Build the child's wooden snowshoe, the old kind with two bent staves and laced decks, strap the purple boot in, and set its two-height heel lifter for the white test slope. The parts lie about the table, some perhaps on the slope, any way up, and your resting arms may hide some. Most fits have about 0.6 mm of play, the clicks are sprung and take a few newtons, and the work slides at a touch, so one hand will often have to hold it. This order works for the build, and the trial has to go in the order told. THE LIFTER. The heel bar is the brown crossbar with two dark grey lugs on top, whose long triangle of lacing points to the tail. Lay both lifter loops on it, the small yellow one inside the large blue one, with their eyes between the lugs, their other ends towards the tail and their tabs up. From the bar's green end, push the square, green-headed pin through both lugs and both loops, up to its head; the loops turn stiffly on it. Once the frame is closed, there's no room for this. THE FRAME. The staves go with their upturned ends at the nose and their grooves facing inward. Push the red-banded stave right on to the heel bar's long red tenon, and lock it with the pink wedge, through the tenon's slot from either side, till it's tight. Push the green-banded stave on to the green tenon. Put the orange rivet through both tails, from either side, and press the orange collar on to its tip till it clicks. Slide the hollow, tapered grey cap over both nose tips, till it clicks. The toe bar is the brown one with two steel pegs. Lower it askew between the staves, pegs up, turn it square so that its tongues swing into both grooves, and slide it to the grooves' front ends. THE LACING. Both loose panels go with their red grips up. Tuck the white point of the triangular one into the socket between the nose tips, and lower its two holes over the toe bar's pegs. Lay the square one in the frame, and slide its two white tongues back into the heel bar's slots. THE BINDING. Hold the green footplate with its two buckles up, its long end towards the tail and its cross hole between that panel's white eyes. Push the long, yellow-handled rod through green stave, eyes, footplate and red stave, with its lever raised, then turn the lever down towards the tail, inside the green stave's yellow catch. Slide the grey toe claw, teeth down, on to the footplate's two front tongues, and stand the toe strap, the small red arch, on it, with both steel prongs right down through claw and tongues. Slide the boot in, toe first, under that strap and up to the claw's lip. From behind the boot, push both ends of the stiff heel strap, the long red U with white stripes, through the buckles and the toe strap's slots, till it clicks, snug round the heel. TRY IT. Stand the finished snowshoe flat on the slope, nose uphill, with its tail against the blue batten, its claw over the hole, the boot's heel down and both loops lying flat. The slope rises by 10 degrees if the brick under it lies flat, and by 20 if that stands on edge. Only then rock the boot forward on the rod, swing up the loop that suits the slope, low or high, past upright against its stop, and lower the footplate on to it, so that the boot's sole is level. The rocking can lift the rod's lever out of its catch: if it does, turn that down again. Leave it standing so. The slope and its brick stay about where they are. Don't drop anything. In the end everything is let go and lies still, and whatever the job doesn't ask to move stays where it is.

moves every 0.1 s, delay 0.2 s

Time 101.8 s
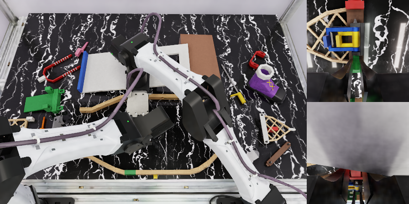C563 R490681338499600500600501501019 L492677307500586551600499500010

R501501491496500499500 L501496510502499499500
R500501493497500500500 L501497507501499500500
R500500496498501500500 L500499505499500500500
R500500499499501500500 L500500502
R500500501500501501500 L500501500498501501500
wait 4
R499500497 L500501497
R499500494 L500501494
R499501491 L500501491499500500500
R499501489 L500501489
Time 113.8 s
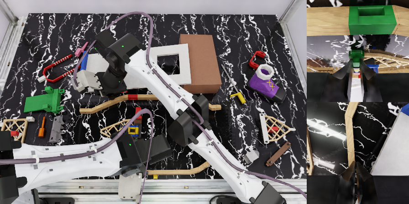C563 R466675339452586480457496590000 L490679299500597525400499502010

R502506498
R502506498
R502502498
R502497497
R502497498
R502498498
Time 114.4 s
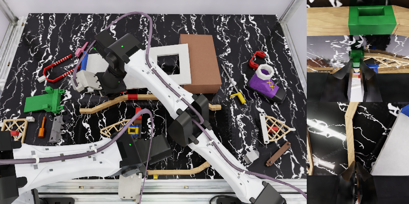C563 R466675339452586480457497590000 L490679299500597525400499502010

R502498498
R502498498
R502498497
R503498497
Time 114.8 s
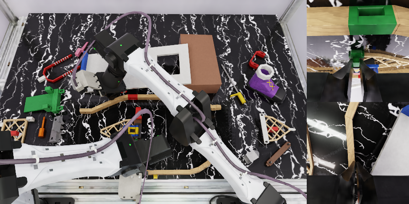C563 R466675339453586480457497590000 L490679299500597525400499502010

R503498498
R503498498
R506490498496499505526
R510482498494499510526
R511481499488497513522
